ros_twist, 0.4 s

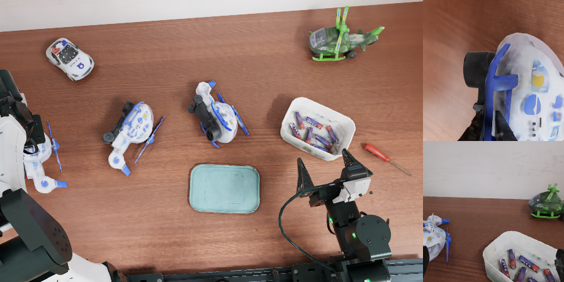R 241 -215 188, 99 15 -7, 15 -99 -4, 97. L 347 469 134, 12 47 -87, 29 -86 -43, 6. Camera 54 33 900, 32 -2 -95, -6 -100 0

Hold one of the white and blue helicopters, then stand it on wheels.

right_twist: {linear: {x: 0.000, y: 0.000, z: 0.000}, angular: {x: 0.00, y: 0.00, z: 0.00}}
right_gripper: {position: 0.097}
left_twist: {linear: {x: 0.006, y: -0.107, z: 0.070}, angular: {x: 0.07, y: -0.18, z: -0.45}}
left_gripper: {position: 0.000}
